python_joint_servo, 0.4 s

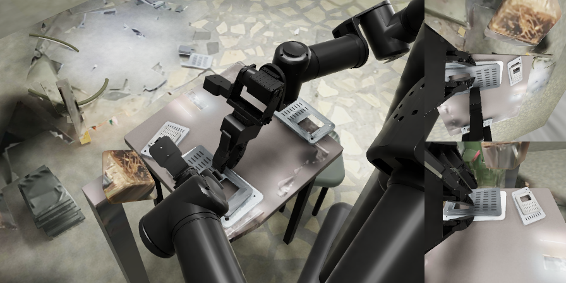R joints -29 -15 57 -97 -121 16 -72, 356 102 40, 13 39 -91, -27 -87 -41, 30. L joints -31 68 -55 -113 94 43 13, 371 181 46, 27 -49 -83, -41 -84 36, 31. Camera 108 599 873, 30 -52 -80, -87 -49 0
right.servo_j([-0.498, -0.258, 0.996, -1.693, -2.105, 0.280, -1.254])
right.gripper.move(0.030)
left.servo_j([-0.542, 1.185, -0.958, -1.981, 1.635, 0.748, 0.235])
left.gripper.move(0.031)

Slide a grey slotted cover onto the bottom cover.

right.servo_j([-0.505, -0.255, 1.018, -1.666, -2.099, 0.280, -1.215])
left.servo_j([-0.527, 1.165, -0.966, -1.966, 1.609, 0.734, 0.207])
left.gripper.move(0.030)
